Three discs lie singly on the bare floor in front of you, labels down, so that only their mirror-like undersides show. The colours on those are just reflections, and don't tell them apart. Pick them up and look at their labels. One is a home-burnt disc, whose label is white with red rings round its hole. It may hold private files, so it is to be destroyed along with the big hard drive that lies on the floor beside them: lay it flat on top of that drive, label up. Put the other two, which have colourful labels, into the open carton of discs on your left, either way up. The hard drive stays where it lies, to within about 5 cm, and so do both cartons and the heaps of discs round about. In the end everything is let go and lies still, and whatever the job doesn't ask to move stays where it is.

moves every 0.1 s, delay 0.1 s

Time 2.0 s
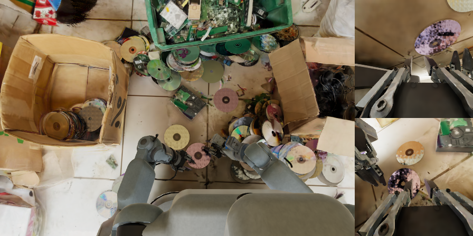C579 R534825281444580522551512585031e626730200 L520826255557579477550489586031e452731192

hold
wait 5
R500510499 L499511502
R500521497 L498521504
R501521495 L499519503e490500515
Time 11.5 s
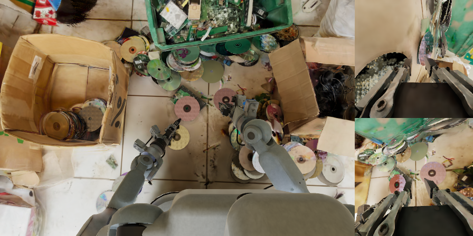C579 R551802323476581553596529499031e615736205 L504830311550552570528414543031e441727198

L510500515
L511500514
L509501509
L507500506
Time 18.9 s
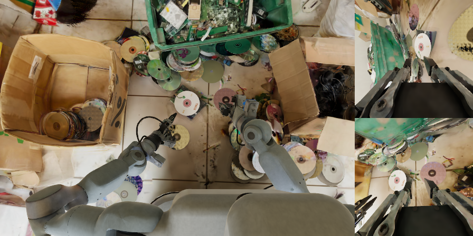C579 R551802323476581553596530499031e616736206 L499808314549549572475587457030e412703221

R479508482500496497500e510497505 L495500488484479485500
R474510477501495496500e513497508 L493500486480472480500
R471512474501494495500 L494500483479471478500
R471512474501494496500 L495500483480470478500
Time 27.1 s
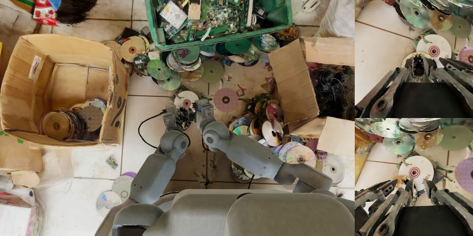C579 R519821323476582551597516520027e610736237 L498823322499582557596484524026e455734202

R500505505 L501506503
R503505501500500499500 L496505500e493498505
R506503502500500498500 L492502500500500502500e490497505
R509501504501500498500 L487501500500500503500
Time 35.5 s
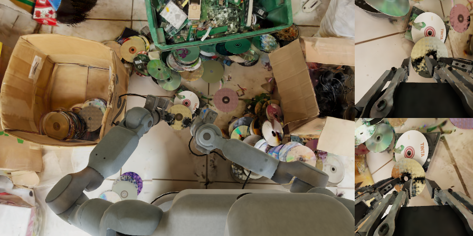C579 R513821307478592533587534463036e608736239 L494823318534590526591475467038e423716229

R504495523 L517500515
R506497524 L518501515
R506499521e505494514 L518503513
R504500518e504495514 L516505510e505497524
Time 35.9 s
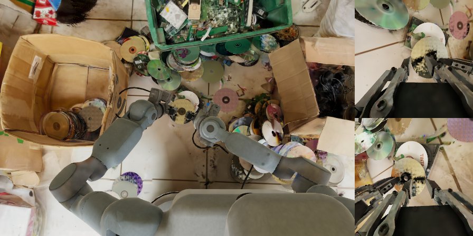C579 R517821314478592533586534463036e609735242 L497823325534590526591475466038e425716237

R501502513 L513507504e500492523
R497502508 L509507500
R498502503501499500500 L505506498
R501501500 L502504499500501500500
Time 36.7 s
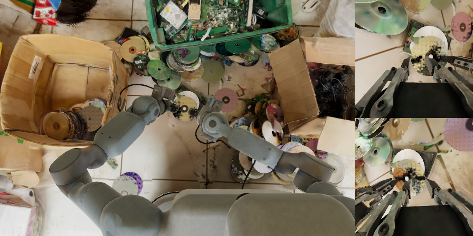C579 R520824318479592533587533463036e611733246 L499826328534591525591476465037e424711246

R511491500 L487500497505483496500
R511482500501499500500 L481499489510467493500e484502454
R519476504506495499500 L486505468503462487500e488505447
R528474508510491497500 L498503465498462481500
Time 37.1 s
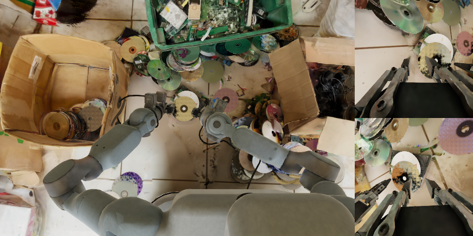C579 R525820317479592534588533466036e617731246 L493825327530585543595470493037e421712236

R533475508511489496494 L501503471498465475495
R531474507511489497494 L505506471499468470495
R532474507511489497493 L508510473501474466495
R532475507511489497500e536481487 L511513475503479463500
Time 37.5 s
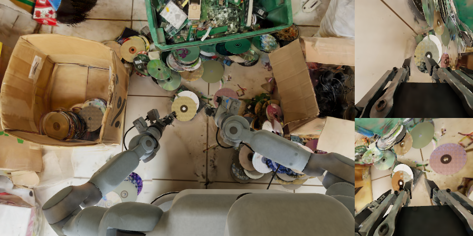C579 R538810321478586545593532484031e632725244 L496825317538572558567435535033e422715217

R525480505509492497500e527485488 L504515480502484471500e526519468
R519485503507495498500 L500516484501489479500e526518477
R508491501504497499500 L498508494501494490500
R503498499 L494507497
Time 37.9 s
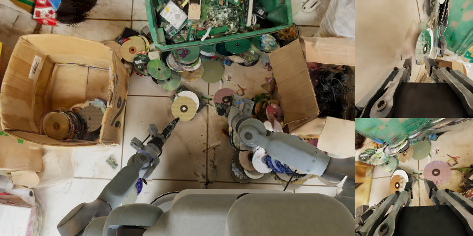C579 R548803323476581553595530498028e642719241 L501828310551551569529414542031e430722206

L497501501
L498501501
L498501500
hold
hold
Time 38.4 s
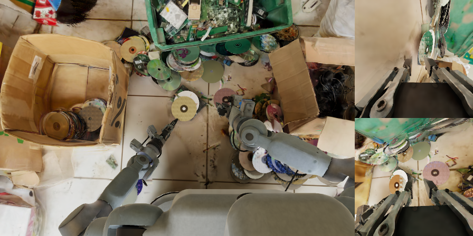C579 R548802323476581553595530498028e643718241 L501829310550551570528414542031e431722206

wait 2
L503502505
L506503509
L510500514
L511500514
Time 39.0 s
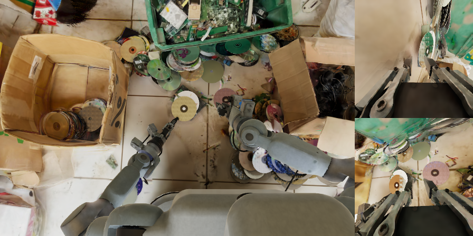C579 R548802323476581553596530498028e643718241 L501830313550551570529414543031e432723207

L510499511
L508499508
L504495503500500499489
L503490500500500499489
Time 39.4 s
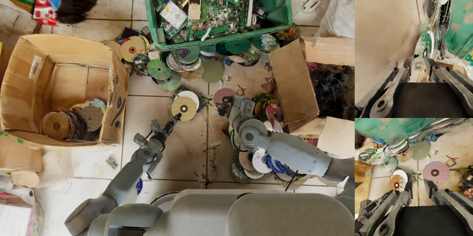C579 R548802323476581553596530498028e643718241 L504829317550551570529414543030e434725209

L502482499500500499481
L502476501500500500486
L504469503500500500484
L506464504501500499491
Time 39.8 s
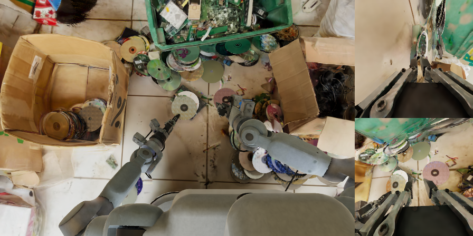C579 R548802323476581553596530498028e643718241 L504823317549552570529415543008e430722207

L506470503501501499495
L504479500e495494491
L503484500505505506500e495495495
L502486500510510513500
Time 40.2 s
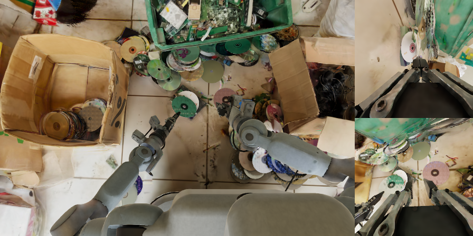C579 R548802323476581553596530498028e643718241 L505813318549552570531414541002e426718205

L502486499516517522500
L504483500521522529500
L505481500522523531500
L506481500522523531500
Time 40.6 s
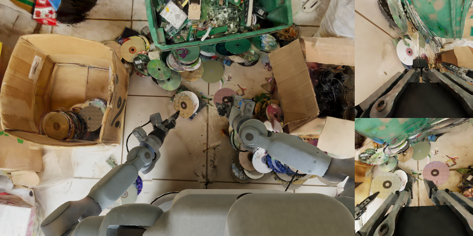C579 R548802323476581553596530498028e643718241 L504808318548552570568427507001e420713209

L505484500522523531500
L505488499522524531500e491490510
L505493498522524531500e494493509
L503497499522523531500
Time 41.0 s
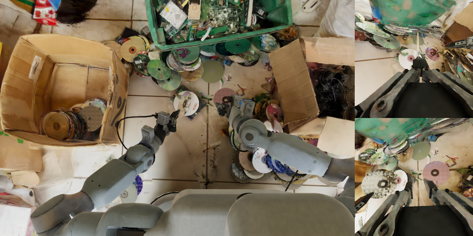C579 R548802323476581553596530498028e643718241 L504802319548551571588472461001e415708214

L502499499522523531500
L502500499522523531500
L502501499522522532500
L501501499522522532500
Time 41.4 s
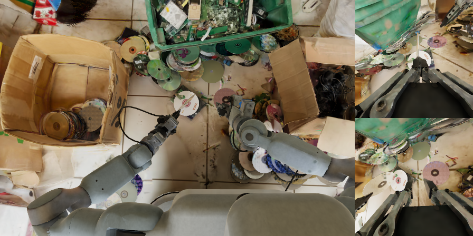C579 R548802323476581553596530498028e643718241 L504801319549550572568530433001e413705219

L501500499522523532500
L501500500522523532500
L501499500522522532500
L501499499522522531500
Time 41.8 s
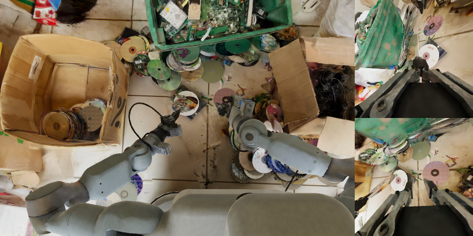C579 R548802323476581553596530498028e643718241 L504801319549549572517576437001e412703224

L502500499518519526500
L501501499513515521500
L500501499507508511500e500499501
L500500500501502502500e500501497
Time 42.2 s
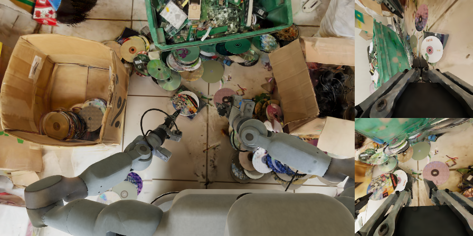C579 R548802323476581553596530498028e643718241 L505801319550549572475587459001e411701228

hold
hold
hold
hold
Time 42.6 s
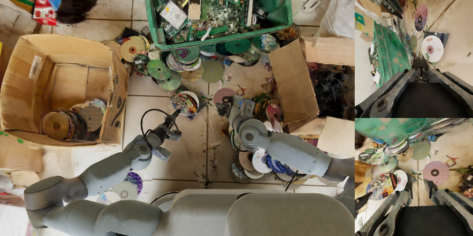C579 R548802323476581553596530498028e643718241 L505800319550549571473587459001e410700227

L495484502499499501500
L489467506
L481439513500497501500
L476422517499496501500
L477412518499497500500
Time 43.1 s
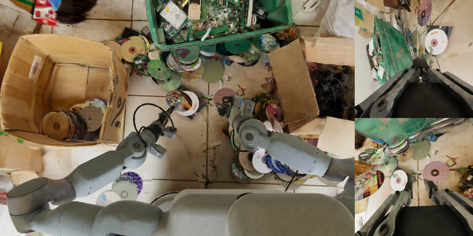C579 R548802323476581553596530498028e643718241 L497786321546553571473585455001e404689226

L478412518500498500500
L476414517500498501500
L473416517499497501500
L463422519499495501500
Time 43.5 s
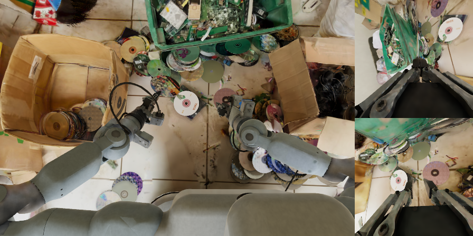C579 R548802323476581553596530498028e643718241 L483750329540557572475582449001e397658221

L454428520499493502500
L438443520499490503500
L430453521499488503500e511446480
L419472520497485503500e511459486
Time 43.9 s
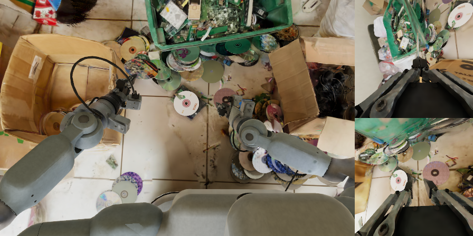C579 R548802323476581553596530498028e643718241 L463728335531560574480580444001e397638213

L415484520497484503500
L414503518495484502500
L414513519494484502500
L426537520490487502500
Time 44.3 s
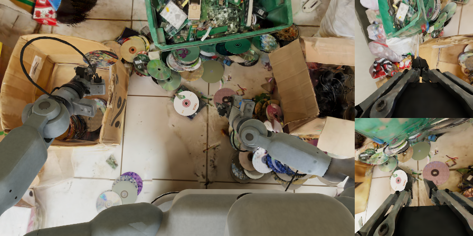C579 R548802323476581553596530498028e643718241 L430725342513565574491576435001e399631211

L438555520488490503500
L460571518487493502500
L473578516486496501500
L485582514486498500500
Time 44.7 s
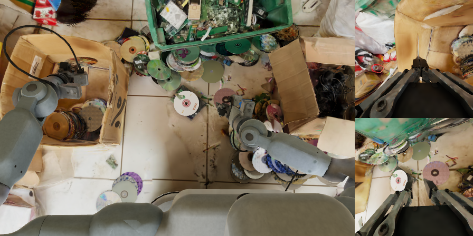C579 R548802323476581553596530498028e643718241 L410750349503579561496562421001e397653220

L485580515486498500500
L486580516486498500500e528578541
L485581515486497500500e536568549
L489571512490497499500
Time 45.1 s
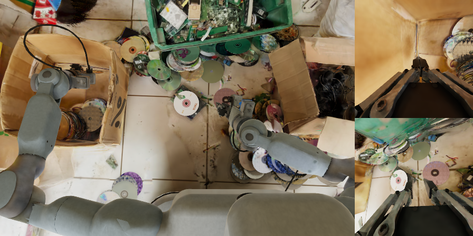C579 R548802323476581553596530498028e643718241 L406785354502590543495543410001e404686235

L489560510493498500500
L490541505496498501500
L494526503
L495509503500499501514
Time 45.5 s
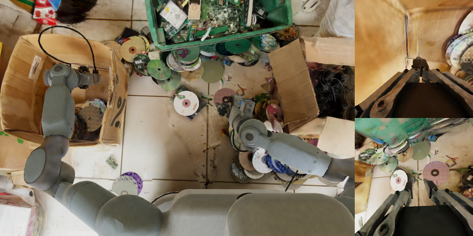C579 R548802323476581553596530498028e643718241 L404807357502594535497535406001e415699248

L497501503500500500510
L498500497501500500517
L498504489500500501510
L499510483500500501513
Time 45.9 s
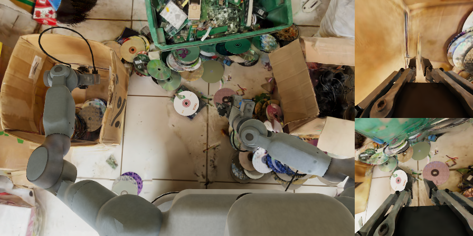C579 R548802323476581553596530498028e643718241 L403809356501594535498535406016e416700249

L501512483500500500508
L500515482500500500509
L499515484500500500505
L499518485
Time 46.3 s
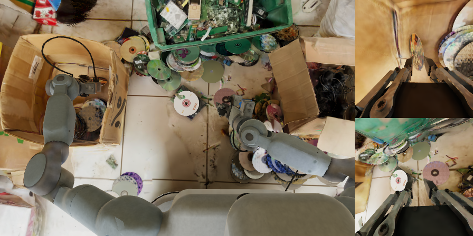C579 R548802323476581553596530498028e643718241 L402815349501594535498535406029e415701244

L499519486
L499523486
L499525486
L499513483
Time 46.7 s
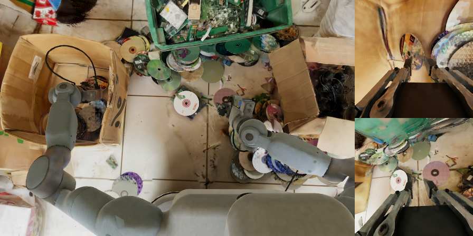C579 R548802323476581553596530498028e643718241 L402822345501593536498536407030e415702242

L498500480
L498496488
L500499496
L503499501
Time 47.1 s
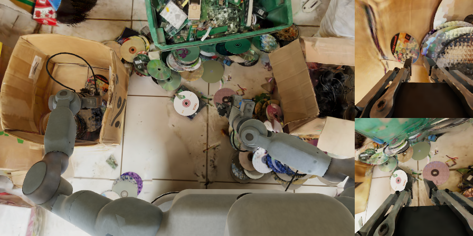C579 R548802323476581553596530498028e643718241 L401824338500594535498535406030e413702238

L502499502
L501499501
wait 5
R503501501 L502483500502497498500
R505502503499499499500 L504467500504495496500
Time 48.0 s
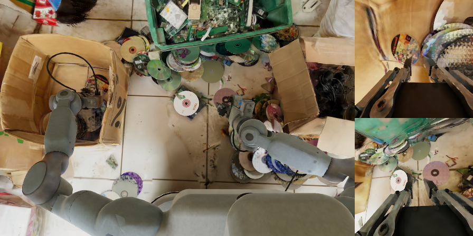C579 R548802323476581553595530498028e643718241 L402823339501593535499535407030e412700236

R510504505 L507442499507492494500
R514505508500499498500 L513427498509488492500
R516506508500498497500 L516420499510489492500
R515505509500498497500 L520421499510490492500
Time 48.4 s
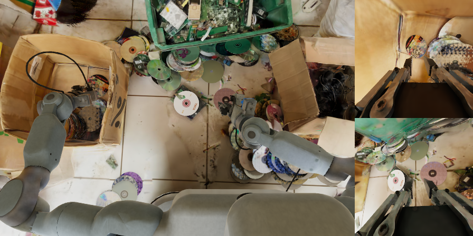C579 R551804324476582552596528500028e644717241 L403798339503589546518545412030e403685226

R515505509 L518422497509489492500
R515506508500499498500 L518422496509489492500
R515507508500498497500 L520424494509489492500
R515506509500498497500 L522428490507488492500
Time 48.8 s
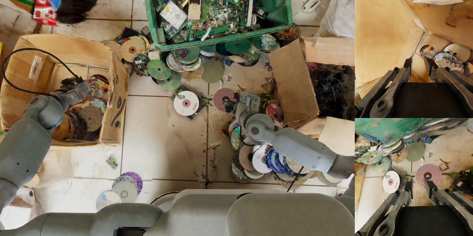C579 R556806327477583551597525502028e646715242 L408763340504579561542554427030e397651220

R515506507500499497500 L536439484506484487495e520421500
R516506507500499497500 L550444484508481483495e517448485
R514506507499498498500 L569464480507480479500
R515506508499498498500 L580480479507479476500
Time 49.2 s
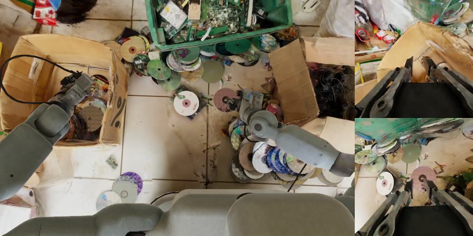C579 R562808330479584551598522504028e647714243 L422737336501571571571550449026e402622220

R516506508500499497500e501500499 L587499478505481475500
R515507507500499497500e500500498 L588510480504483476500
R513507506499499498500 L585522484502485479500
R513507507500499498500 L583528488500486481500
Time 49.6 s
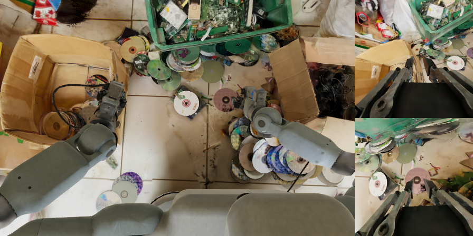C579 R567811332481585549598518507028e647713244 L453737329500564576594526478025e399640218

R513506509500499498500 L578536495499488484500
R513508507500499498500 L573542499498490486500
R512509506500499498500 L563554503496492490500
R512510504499499498500 L557559507495494493500
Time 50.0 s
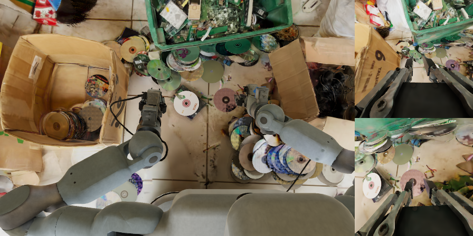C579 R571814335482585549598516508028e647713245 L484753327501565576600505495025e406691223

R510510505499499498500 L554562508494495495500
R508511505500499498500 L553563509493496496500e559560511
R506512503 L552564509493496496500e560551509
R506512502500499499500 L551564509494495496500
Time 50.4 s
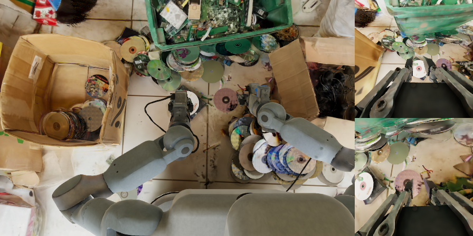C579 R574818337483586548599514509028e646713246 L507776330501571570600497501025e429720229

R505511503 L552564508494495496500
R504511503 L552564508494495496500
R502512502500500499500 L549563509494495496500
R502512501 L546563508494496497500
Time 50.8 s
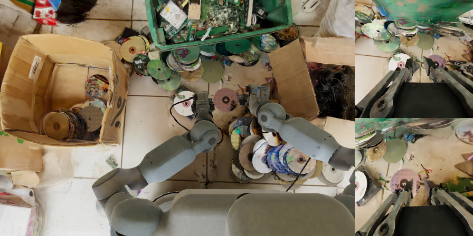C579 R576822338484586548599513510028e645714247 L530801333502576564599489509025e452733233

R500511500 L534561507496497499500
R501511500 L524559504497498500500
R500509500 L511547501
R500508499 L504533501
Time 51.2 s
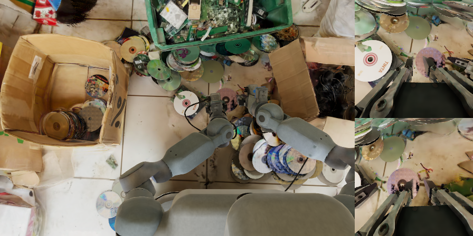C579 R576826338484586549599512510028e643715247 L544824335503580561598486514025e470737238

R500504499 L500516502
R501502499 L500505501
L502499501
L502499501
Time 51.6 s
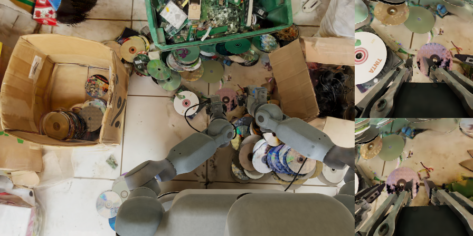C579 R575827338484586549599512510028e642716248 L544830335501580560598488514025e474738239

hold
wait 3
R500506495 L501505499
R500512491 L501509498
R499514491 L500511498
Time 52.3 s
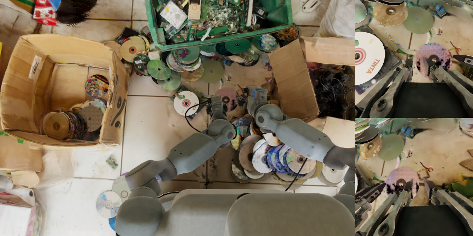C579 R576828338484586549599512510028e642716247 L545831336502580560598487514025e474738240

R498511496 L500511499
R498506500 L501508499e499497510
R499504501 L500505499e496497511
R499503500 L498503501
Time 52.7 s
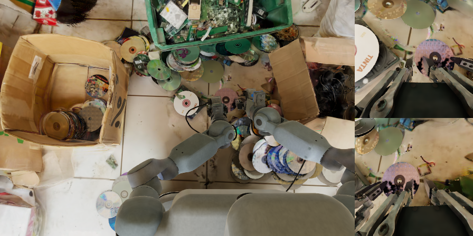C579 R575832336484586548599512510028e641717247 L546834335502580560598487514025e476737241

R499503500 L497504500
R500503499 L498503500
R501503498 L498502499
R501503498 L498502498
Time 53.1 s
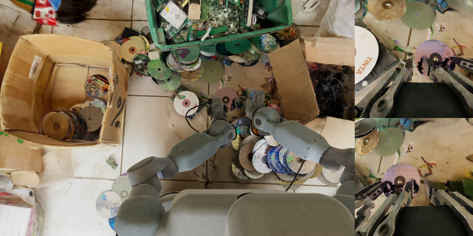C579 R575833337484586549599513510028e640718247 L546834336502579561598487514025e475737243

R501503498 L498502498
R501503498 L498502499
R501503497 L499502499
R501502497 L499502499
R501502497 L499502499
R499503497 L499502499
R497503497 L499502499
R495503497 L499502498
R493503496 L499502499
R492502495 L500502499e496497508
